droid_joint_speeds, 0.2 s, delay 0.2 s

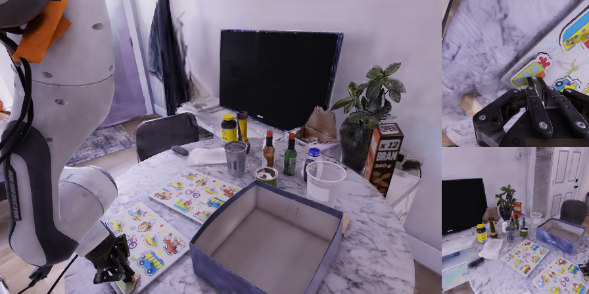R joints -43 30 43 -161 -118 143 164, 278 40 28, 19 -23 -95, 79 62 1, 12. Camera 147 -421 599, 66 58 -48, 64 -77 -6

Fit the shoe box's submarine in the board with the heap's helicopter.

[-0.27, 0.14, 0.20, -0.02, -0.01, -0.16, -0.10, 0.99]
